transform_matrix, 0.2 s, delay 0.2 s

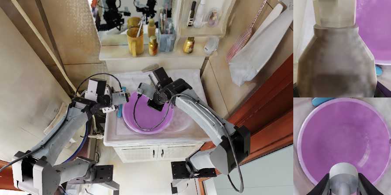R 274 -62 212, 35 33 -88, 88 -44 19, 31. L 315 116 194, 59 -32 -74, -80 -21 -56, 65. Camera -134 -32 870, 55 -1 -83, -5 -100 -2
right matrix: 0.321 0.880 0.350 0.274 0.836 -0.437 0.332 -0.062 0.445 0.186 -0.876 0.212; gripper: 0.031
left matrix: -0.020 -0.804 0.595 0.315 -0.925 -0.210 -0.316 0.116 0.379 -0.557 -0.740 0.194; gripper: 0.065

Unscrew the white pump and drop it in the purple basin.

right matrix: 0.569 0.770 0.289 0.270 0.750 -0.630 0.201 -0.058 0.337 0.102 -0.936 0.141; gripper: 0.000
left matrix: -0.018 -0.848 0.530 0.319 -0.974 -0.104 -0.199 0.135 0.224 -0.520 -0.824 0.203; gripper: 0.024
